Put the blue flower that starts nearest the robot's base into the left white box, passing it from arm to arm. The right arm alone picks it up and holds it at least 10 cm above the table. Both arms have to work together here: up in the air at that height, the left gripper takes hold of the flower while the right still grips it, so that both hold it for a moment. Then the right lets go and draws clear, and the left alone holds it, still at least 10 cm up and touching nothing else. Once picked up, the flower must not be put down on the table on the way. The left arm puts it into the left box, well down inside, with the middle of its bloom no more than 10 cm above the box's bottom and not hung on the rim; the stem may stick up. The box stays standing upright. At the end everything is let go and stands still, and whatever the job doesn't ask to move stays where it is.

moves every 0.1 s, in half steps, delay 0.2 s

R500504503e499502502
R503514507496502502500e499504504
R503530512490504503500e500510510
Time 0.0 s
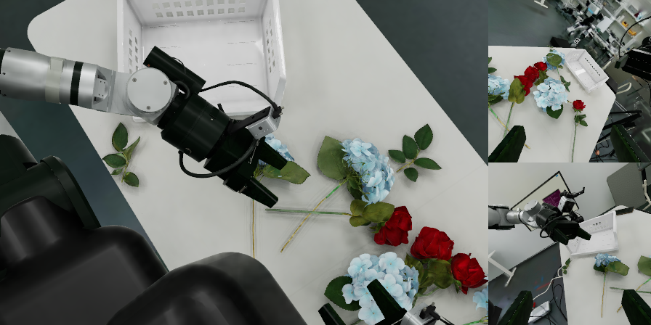C576 R535694250450523583581548535086e537688142 L511710294581534452480440423087e400668322

R503546520488506503500e498514516
R503560527485508504500e496518522
R501572530481510506500e497522528
R495582534479510505500e497524532
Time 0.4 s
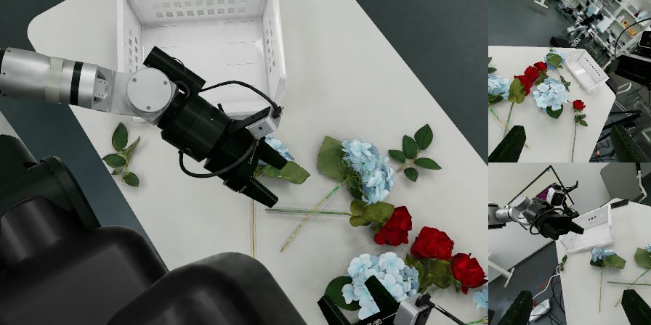C576 R536701253452529583581551529086e537690144 L511710294581534452480440423087e400668322

R490592537476508505500e497526538
R484598540473508503500e496528544
R478602541473508500500e496528546
R469602539474506498500e494528550
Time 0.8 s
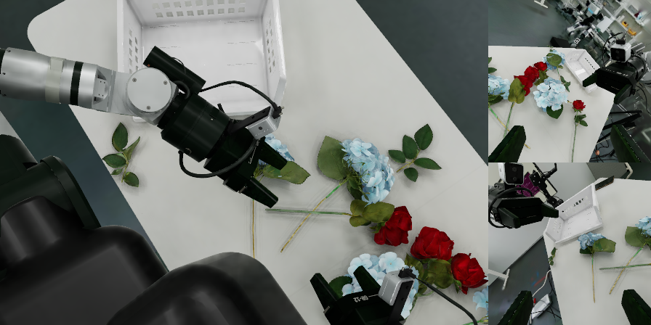C576 R535720260458542580581557513086e537694151 L511710294581534452480440423087e400668322

R464604540474506496500e493526551
R457602538476504492500e493524554
R453598538477502488500e491522557
R450592535478500486500e489520559
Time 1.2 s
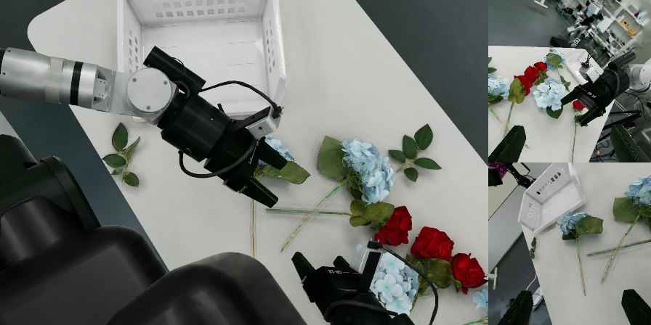C576 R529742267464558573583556497086e535700161 L511710294581534452480440423087e400668322

R447582536483498483500e491518560
R448574534487496481500e491514557
R448564534489492477500e488512558
R454554533492492477500e489510556
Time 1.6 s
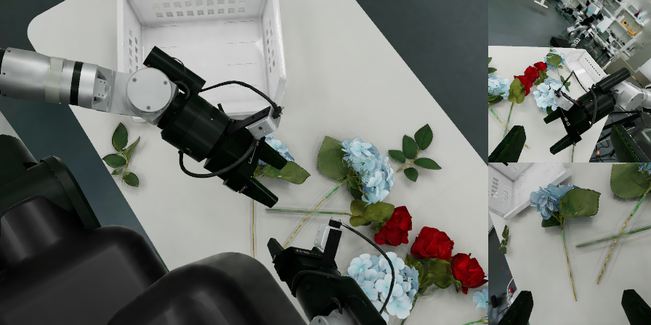C576 R520761274472572563589544488086e533704172 L511710294581534452480440423087e400668322

R455542534498490476500e489506553
R458534531500490476500e488504548
R461526531502490477500e487504545
R465520529504488478500e488502541
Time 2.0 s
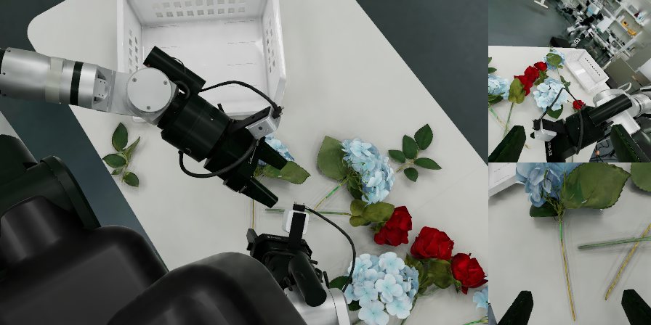C576 R512771281483579559596527491086e531705183 L511710294581534452480440423087e400668322

R468514527504488481500e490500535
R472510522506490485500e492500529
R477506518507492487500e494500523
R483504513504494491500e494500518
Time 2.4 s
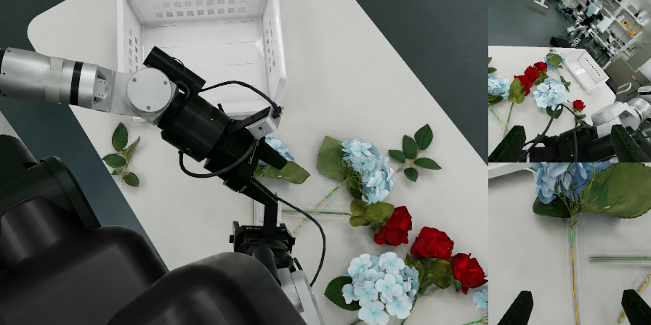C576 R505775286490579560599513499086e529706190 L511710294581534452480440423087e400668322

R490502510502496494500e496500512
R496502505e498500506
hold
hold
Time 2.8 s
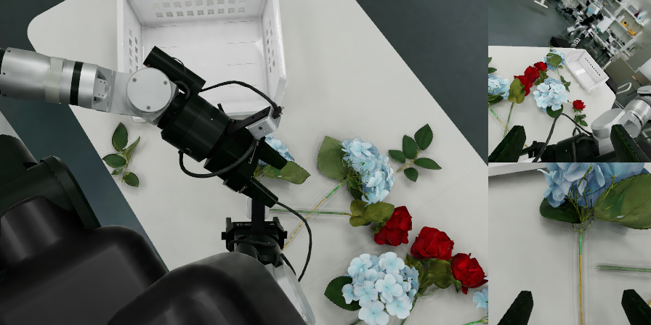C576 R502776288493578562600507503086e528706193 L511710294581534452480440423087e400668322

hold
hold
R503508507500500500476
R502518514500500500476
R503524517500500497486
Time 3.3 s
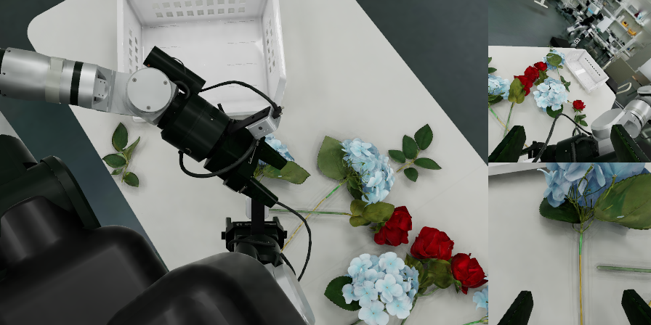C576 R502777289493578562600507503081e527706194 L511710294581534452480440423087e400668322

R502514511
R501516506500500500476
R501522506500500500476
R501530506498500499486
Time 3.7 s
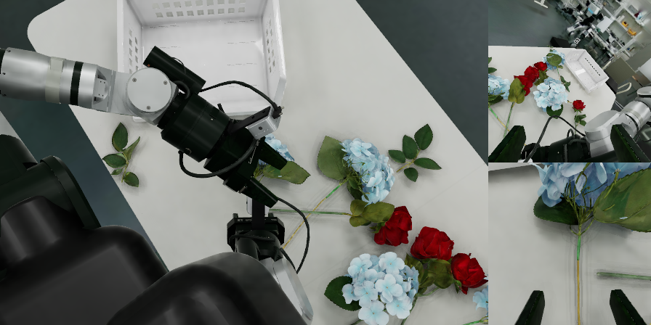C576 R503780291494578562600506503058e525706197 L511710294581534452480440423087e400668322

R501528506500500497478e495496521
R500528503501500498480e496496519
R502528501500498500489
R500530500
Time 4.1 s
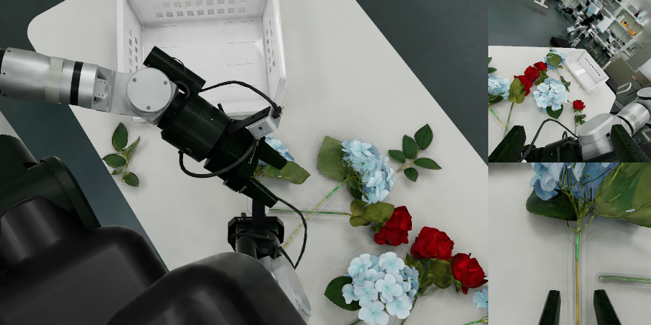C576 R503786292494578562600505502026e524706200 L511710294581534452480440423087e400668322

R500520500
R499508502500500497480
R500502500501500498480
R498500499499500502492
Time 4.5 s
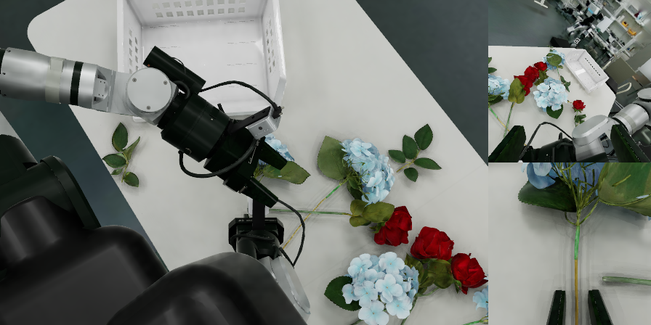C576 R504790293494578562600505503014e522705203 L511710294581534452480440423087e400668322

hold
hold
hold
R500488497
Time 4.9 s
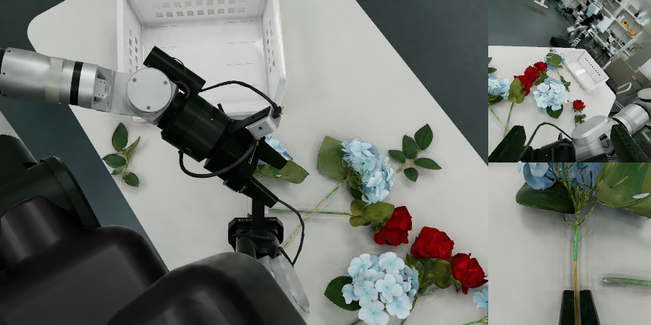C576 R503790293494579562600505503003e522705203 L511710294581534452480440423087e400668322

R500478493
R499472492
R499472492
R499472492
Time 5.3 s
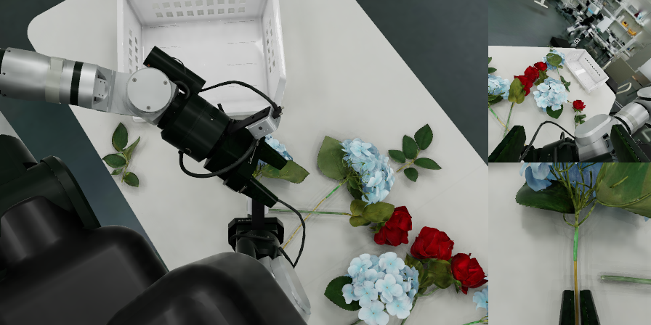C576 R503787292494579561600505503003e524705201 L511710294581534452480440423087e400668322

R501472491
R501472491
R499472492
R499482494e520492497
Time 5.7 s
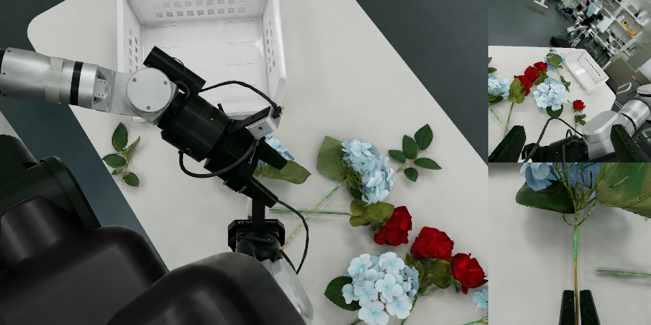C576 R504782290494579561600505503003e527705198 L511710294581534452480440423087e400668322

R499484492e521492495
R501480486
R499474484
R501482486
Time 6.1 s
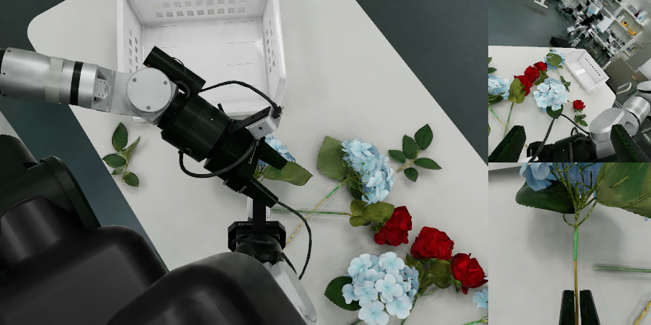C576 R504777288494579561600505503003e531704196 L511710294581534452480440423087e400668322

R499492492
hold
hold
hold
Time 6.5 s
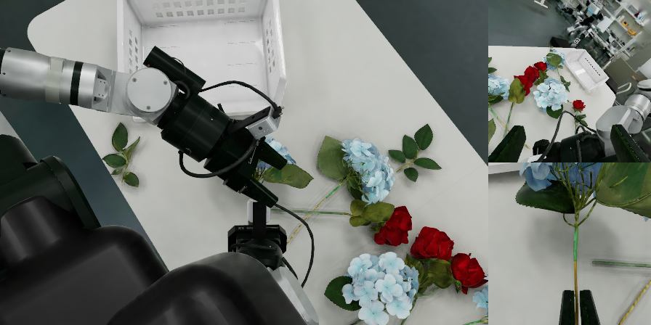C576 R504774286494579562600505503003e533704193 L511710294581534452480440423087e400668322

hold
R500498500502502501497e500500497
R500494503506506509497e500502490
R500488507510510517497e501502481
R504482508514514525497e503502475
R507474507518518533497e505502466
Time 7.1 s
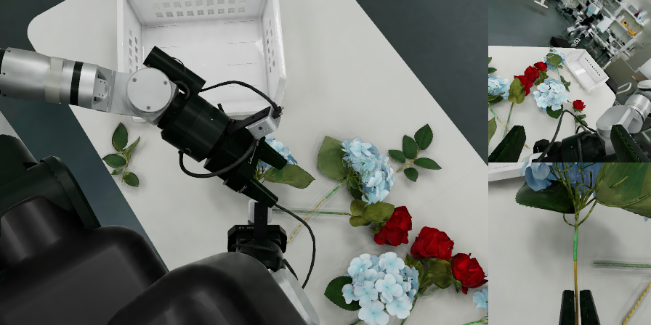C576 R503773287493576564600509500003e533704192 L511710294581534452480440423087e400668322

R515468506520524537497e503502458
R521458505524526542497e501502454
R529448504527526544497e502500450
R540442496529526545497e503498445
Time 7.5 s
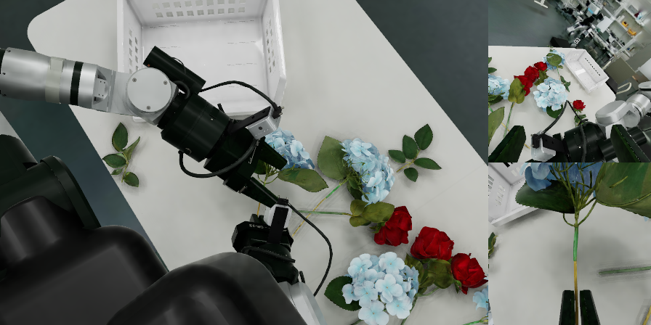C576 R505767289485564576593535490003e533704185 L511710294581534452480440423087e400668322

R547434490532526545497e502496442
R553428481532524545497e501494441
R558424475534520542497e501490441
R561420467535520540497e499490443
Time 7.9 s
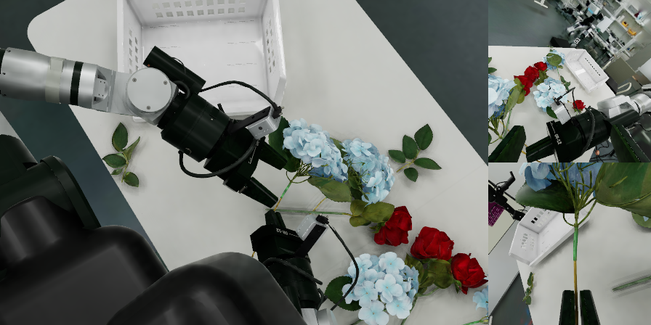C576 R513753289483539590573567486003e534704174 L511710294581534452480440423087e400668322

R558420461532516538497e497488443
R554422455531512535497e496486448
R551426453531510529497e497486453
R545434451527506524497e499484457
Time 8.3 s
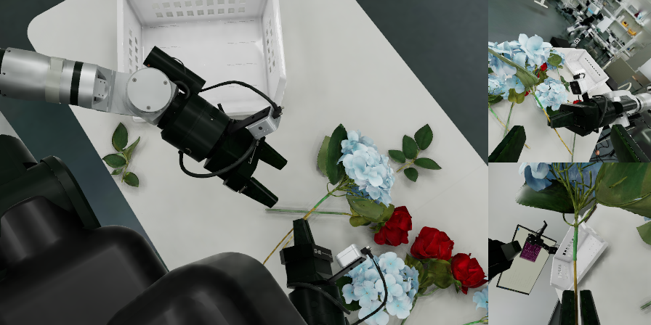C576 R524736282487510599549587498003e534701163 L511710294581534452480440423087e400668322

R537440455523504519497e499486464
R528452461518502516497e498488472
R518464471513502512497e498492479
R510480483508500506497e499494487
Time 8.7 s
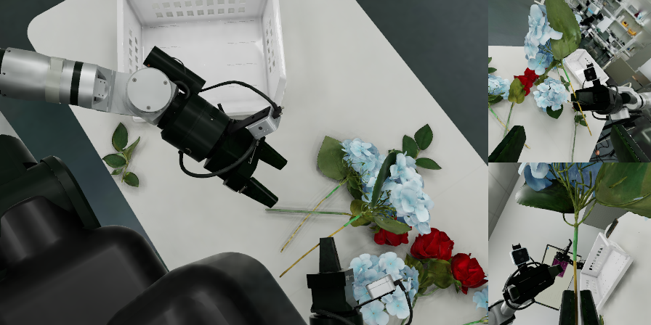C576 R533722273491489599533593513003e533699155 L511710294581534452480440423087e400668322

R503492492e499498494
hold
hold
hold
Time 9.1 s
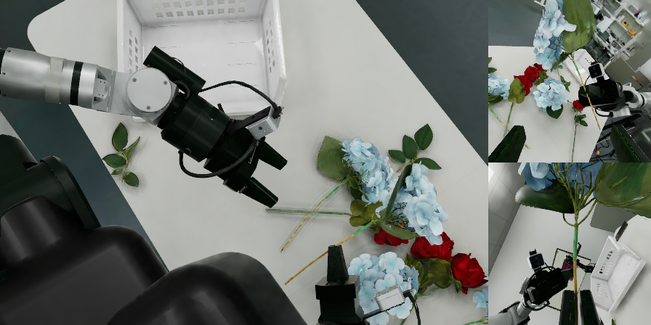C576 R535718270492484598530594518003e533698153 L511710294581534452480440423087e400668322

hold
L504506498494500501500e504510498
L516522492483502503500e519538494
L533540472468508507500e544572487
L548550444456514510500e573594481
L560548410450524511500e598598477
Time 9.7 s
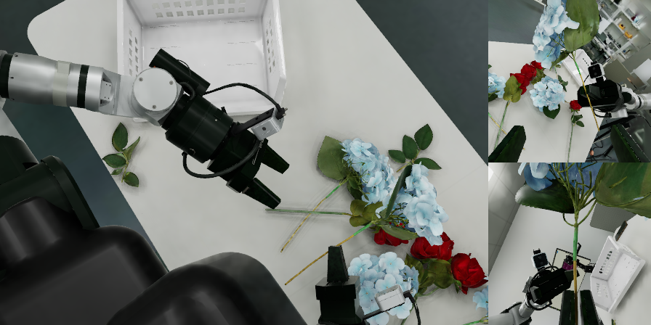C576 R535718270492484598530594518003e533698153 L513713293580531448480433429087e404674321

L561538381449534513500e616588473
L554522371455538512500e620572471
L539510385467536508500e603548473
L522502425481524506500e567526482
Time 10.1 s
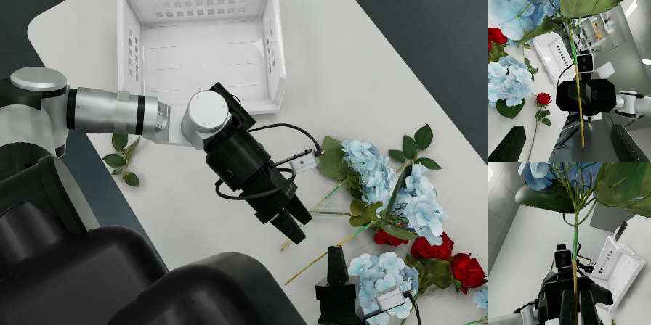C576 R535718270492484598530594518003e533698153 L524722273566516426477411460087e421691316

L511500468493510503500e530510492
L502500494
hold
hold
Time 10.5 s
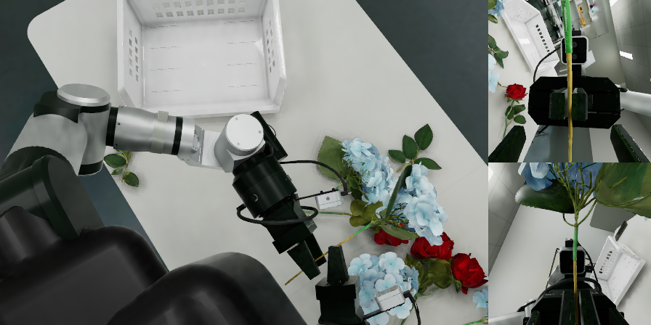C576 R535718270492484598530594518003e533698153 L528723261555508417476406475087e434697313

hold
L498500499500502500460
L498500499500502500460
L500500500500500500460
L500500500500500500460
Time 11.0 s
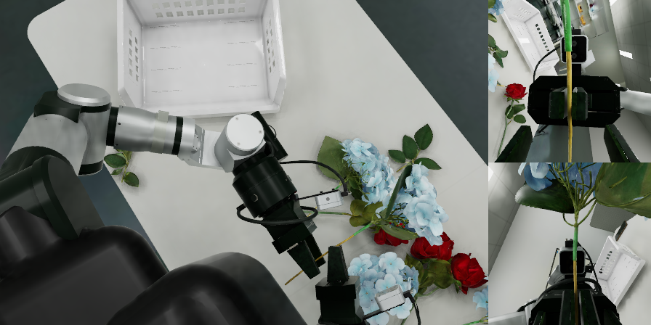C576 R535718270492484598530594518003e533698153 L527723261554508416476406475063e434696313

L500500500500500500460
L500500500500500500476
L500500500500500500495
hold
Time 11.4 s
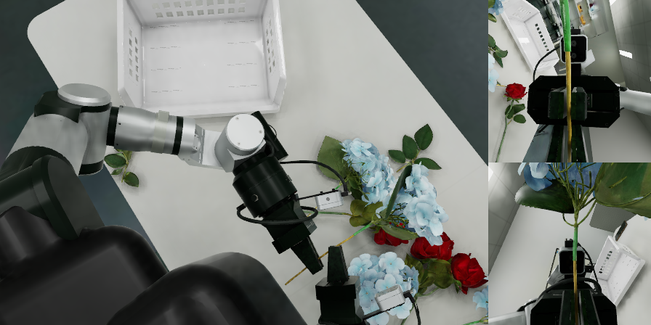C576 R535718270492484598530594518003e533698153 L527723260554508416475406475004e434696313

hold
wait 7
R500500500500500500526
R500500500500500500526
R500500500500500500518
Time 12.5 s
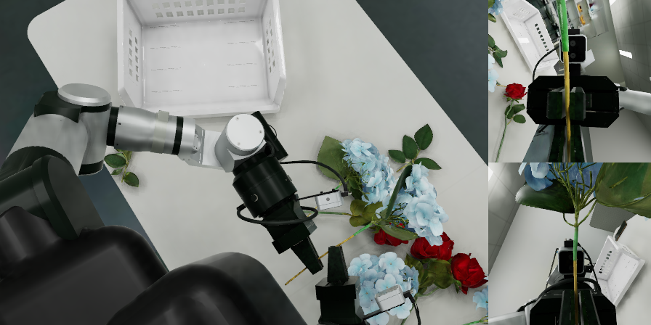C576 R535718270492484598530594518006e533698153 L527723260554508416475406475003e434696313

hold
hold
hold
hold
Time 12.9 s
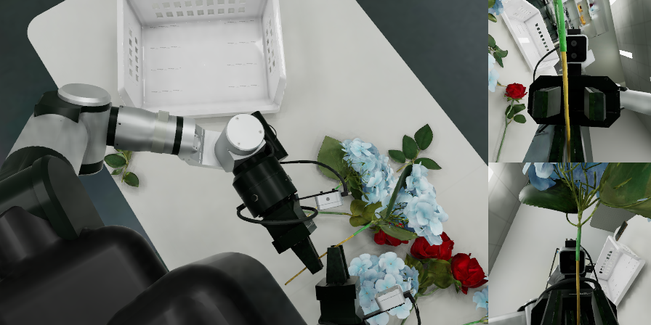C576 R535718270492484598530594518027e533697152 L527723261554508416475406475003e434696313

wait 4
R504506474e494494481
R513518413500502500500e485474442
R514528365e479456416
R505526380e483458428
R502516442e492478467
R501506486
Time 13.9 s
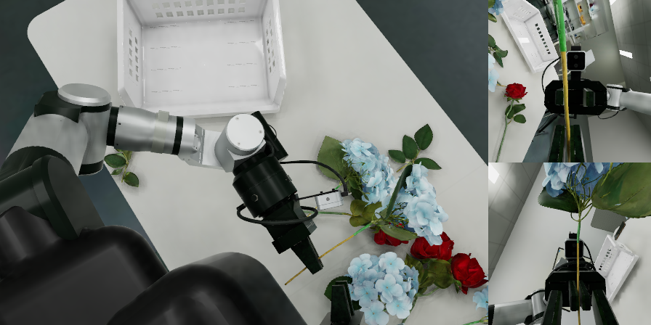C576 R536721252492482598530594519027e531693143 L527723261554508416475406475003e434696313

hold
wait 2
L497508515503496502498e492498501
L486530557512488504498e470492508
L467558617527476510498e441480514
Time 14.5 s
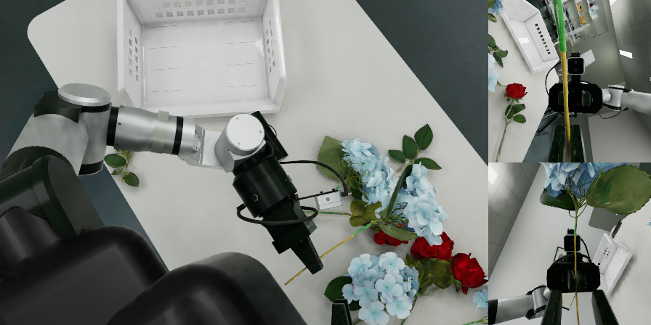C576 R537722248493483598530594518027e530690139 L527723261554509416476406475003e433696313

L440578671540466516498e413464518
L408580710550462524498e397448519
L375572731561464529498e393432519
L349550739565468532498e398416518
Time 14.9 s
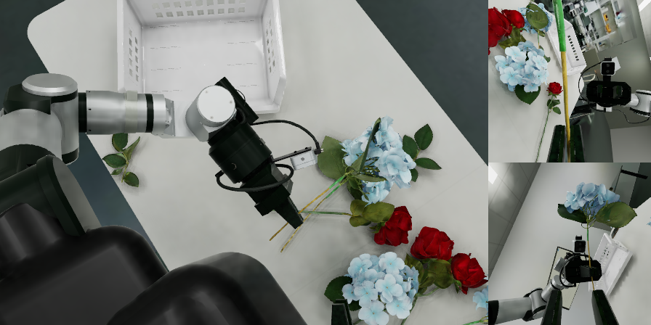C576 R537722248493483598530594518027e530690139 L518735287566531431490413452003e421691316

L337520733569476535498e409404516
L340492715567482536498e426400513
L359466685561490532498e445404512
L386454647551496529498e463416510
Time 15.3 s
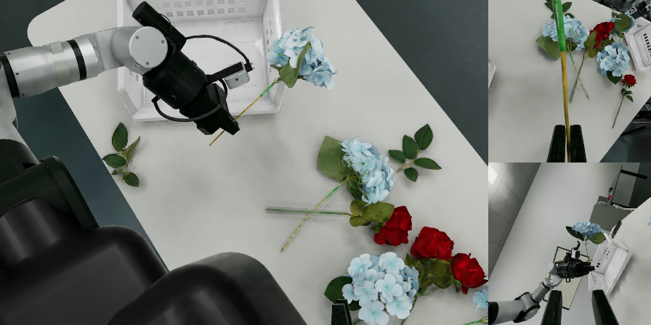C576 R537722248493484598530594518027e530690139 L488744334564571469520446418003e402674320

L419456609540500524498e480434508
L454470563525500513498e489460505
L482488524509500504498e494484501
L495498504
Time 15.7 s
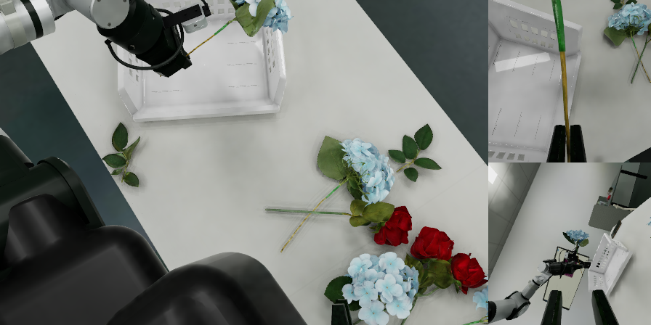C576 R537722248493484598530594518027e530690139 L468736362550587497529481406003e395659322

hold
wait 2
L494512508502498504498e502504501
L479544522504490508498e510522500
L465588534505484514498e520548500
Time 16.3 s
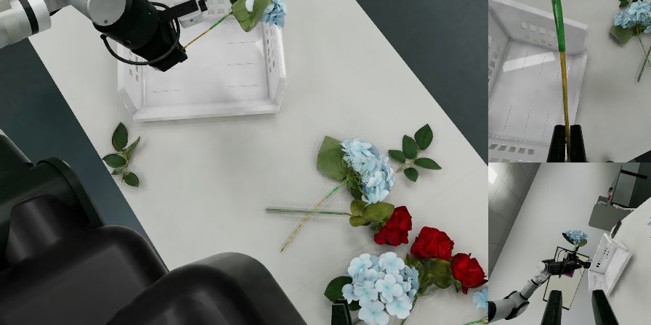C576 R537722248493484598530594518027e530690139 L466735363548588500529483406003e395658322

L455626534505482521498e534568500
L458648524506484526498e549578501
L469650509507492527498e562578500
L482638497509502529498e572572500
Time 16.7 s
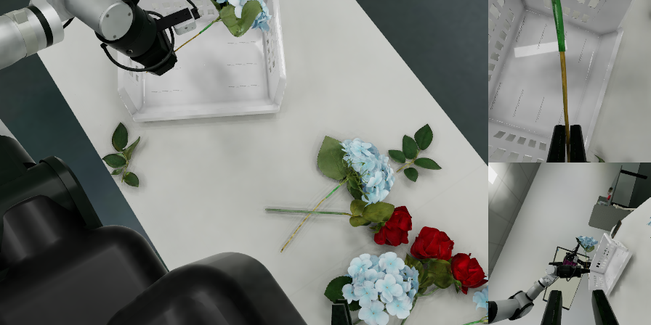C576 R537722248493484598530594518027e530690139 L458755370536593508541492409003e400667322

L495614494509508529498e572560500
L506582495508510523498e563544501
L508546499506506512498e542524500
L507516500e516510499
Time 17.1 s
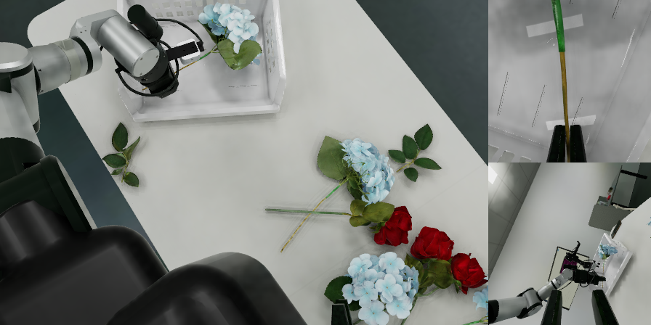C576 R537722248493484598530594518027e530690139 L453779370517598513540505409003e411680322

L503504502
L503500500
hold
hold
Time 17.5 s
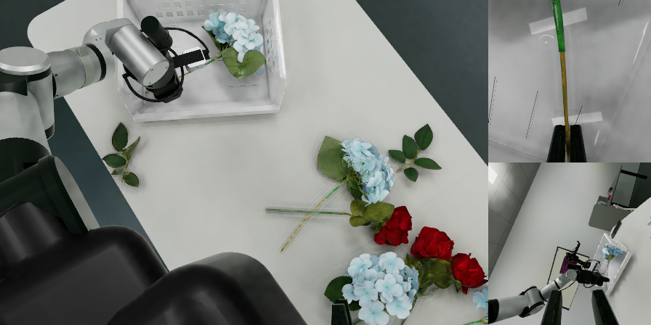C576 R537722248493484598530594518027e530690139 L454785370513598516537510408003e416683322

hold
hold
L500500500500500500526
L500500500500500500526
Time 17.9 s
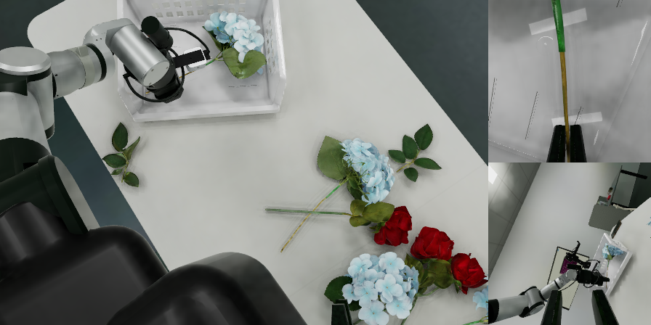C576 R537722248493484598530594518027e530690139 L454785370513598516537510408003e416683322

L500500500500500500518
hold
hold
hold
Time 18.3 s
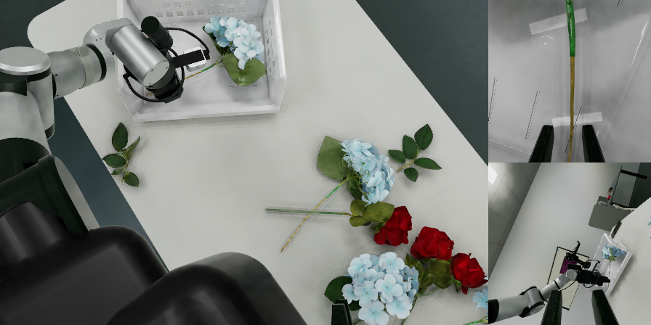C576 R537722248493484598530594518027e530690139 L454785370513598516537510408027e416683322

hold
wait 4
L499492504e496494502
L496466512501498498500e481478509
L493434520502496497500e462456515
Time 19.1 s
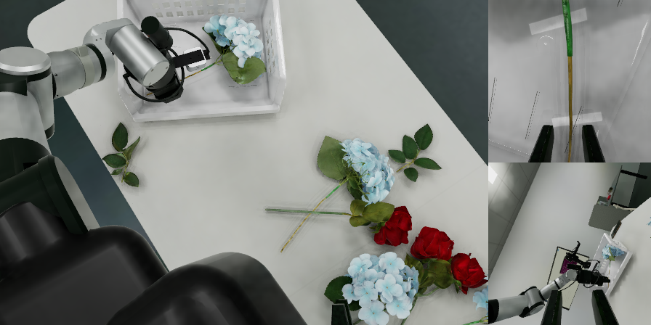C576 R537722248493484598530594518027e530690139 L454785370513598516537510408027e415682322

L490410520501496498500e454436519
L495398511e454424519
L501396498e460420518
L505408484500506503500e468422514
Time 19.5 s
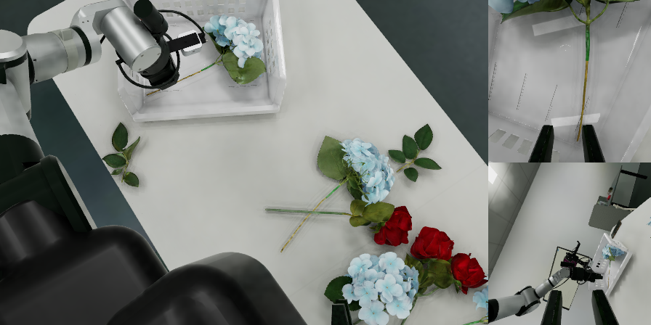C576 R537722248493484598530594518027e530690139 L453771373514598517540510409027e409673325

L504430478499508504500e479436512
L501458481498506503500e488460506
L499482492e496484502
L498498496
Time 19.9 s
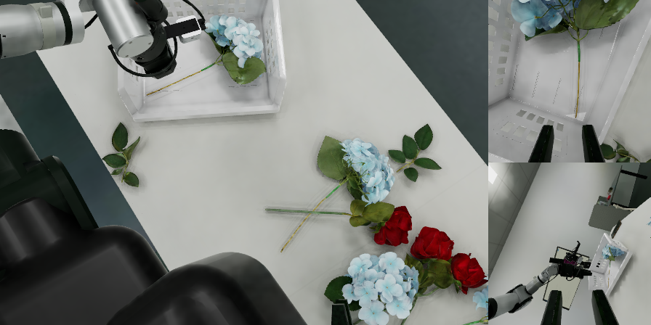C576 R537722248493484598530594518027e530690139 L454754371513598516537510408027e403660327

hold
hold
hold
hold
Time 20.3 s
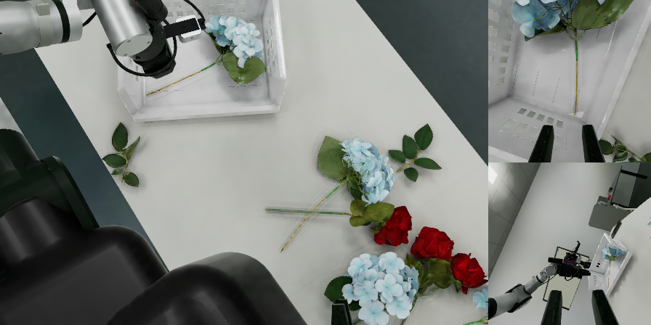C576 R537722248493484598530594518027e530690139 L454753370513598516537510408027e403658328

hold
hold
hold
hold
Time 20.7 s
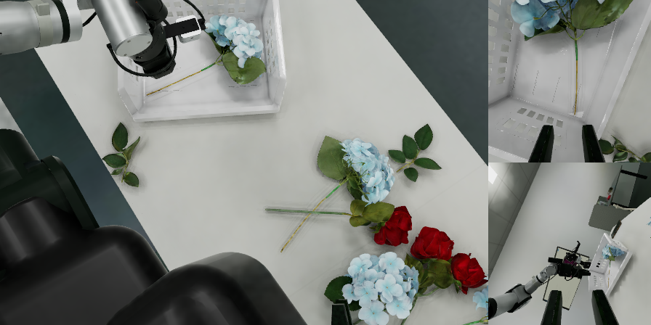C576 R537722248493484598530594518027e530690139 L454753370513598516537510408027e403658328

hold
hold
hold
hold
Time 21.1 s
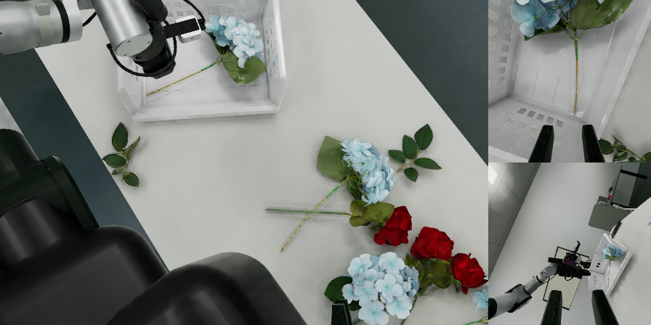C576 R537722248493484598530594518027e530690139 L454753370513598516537510408027e403658328

hold
hold
hold
hold
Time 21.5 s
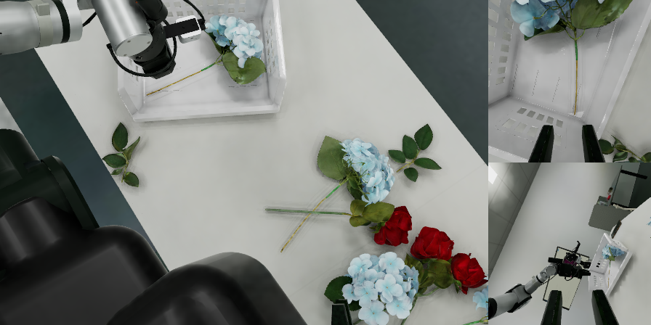C576 R537722248493484598530594518027e530690139 L454753370513598516537510408027e403658328

done
